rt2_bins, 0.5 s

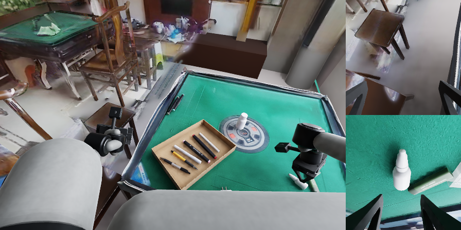R 347 -420 62, -27 -21 -94, 63 -78 -1, 46. L 517 312 102, 74 15 -66, 1 -98 -20, 89. Base. Camera 59 57 677, 70 2 -72, 2 -100 -1

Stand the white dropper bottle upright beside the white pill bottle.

0 128 129 124 128 128 126 125 128 128 128 128 128 128 2 128 128 128
